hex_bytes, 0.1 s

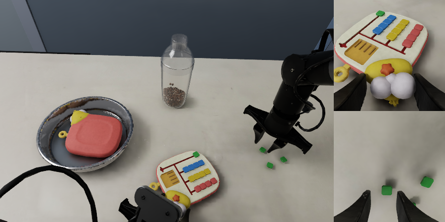R 279 479 339, 0 100 1, 68 1 -73, 29. L 35 484 174, 46 51 72, 85 -1 -53, 55. Camera 509, 3 73 68, 100 -4 0

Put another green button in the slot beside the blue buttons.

800800800800800800B47800800800800800800DB4
